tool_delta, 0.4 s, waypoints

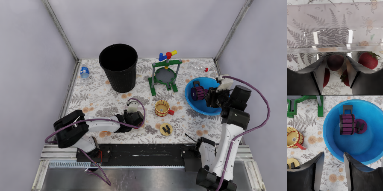R 335 685 401, -14 51 85, 99 0 16, 39. L -79 937 373, 9 74 66, 99 0 -14, 39. Camera 961, -1 86 51, 100 1 0

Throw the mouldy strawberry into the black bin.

R500500501500500500501 L495500504502499501499
